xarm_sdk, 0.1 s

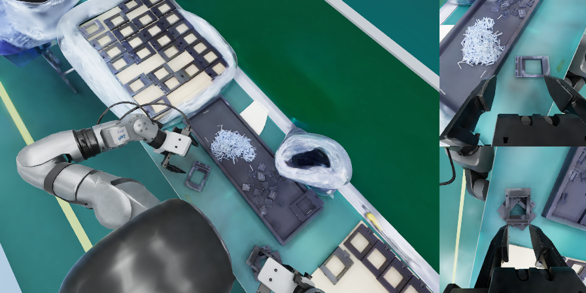R 141 -167 70, -8 25 -96, 95 32 0, 33. L 140 202 52, 36 -57 -74, -86 -51 -2, 80. Camera 107 16 663, 19 25 -95, 80 -61 0
right.set_servo_cartesian([141.3, -167.0, 69.8, 179.9, -15.3, 108.8])
right.set_gripper_position(348)
left.set_servo_cartesian([139.8, 202.2, 52.2, -178.5, -42.0, -60.1])
left.set_gripper_position(850)

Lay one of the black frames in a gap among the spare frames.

right.set_servo_cartesian([141.3, -167.2, 69.7, 180.0, -15.4, 108.7])
right.set_gripper_position(353)
left.set_servo_cartesian([138.6, 193.2, 51.9, -179.7, -44.9, -59.8])
